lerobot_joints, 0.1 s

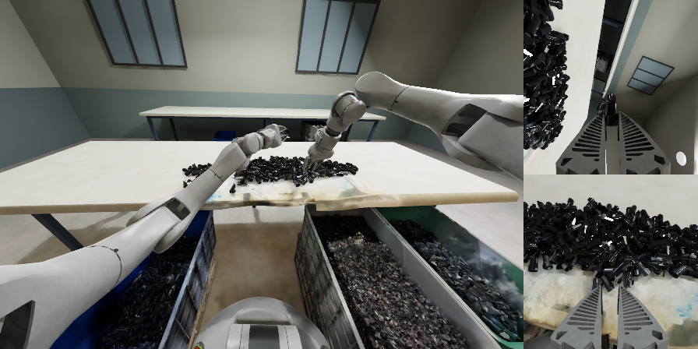R joints 52 -42 -91 -68 131 -72 -41, 682 -211 105, 41 9 -91, 25 -97 2, 31. L joints 2 15 40 -86 -149 -18 24, 817 -93 250, 84 -54 -7, 26 29 92, 23. Base. Camera 38 23 463, 85 0 -52, 2 -100 3
{"right_j1.pos": 51.7, "right_j2.pos": -41.5, "right_j3.pos": -90.5, "right_j4.pos": -67.5, "right_j5.pos": 131.3, "right_j6.pos": -71.6, "right_j7.pos": -40.5, "right_grip.pos": 26, "left_j1.pos": 1.6, "left_j2.pos": 14.6, "left_j3.pos": 40.0, "left_j4.pos": -85.8, "left_j5.pos": -149.2, "left_j6.pos": -18.1, "left_j7.pos": 24.1, "left_grip.pos": 19, "forward.pos": 0.0, "left.pos": 0.0, "turn_left.pos": 0.0}

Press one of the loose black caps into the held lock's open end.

{"right_j1.pos": 57.0, "right_j2.pos": -47.9, "right_j3.pos": -99.0, "right_j4.pos": -75.5, "right_j5.pos": 136.1, "right_j6.pos": -69.3, "right_j7.pos": -43.2, "right_grip.pos": 26, "left_j1.pos": 1.6, "left_j2.pos": 14.6, "left_j3.pos": 40.0, "left_j4.pos": -85.8, "left_j5.pos": -149.2, "left_j6.pos": -18.1, "left_j7.pos": 24.1, "left_grip.pos": 0, "forward.pos": 0.0, "left.pos": -0.1, "turn_left.pos": 0.0}
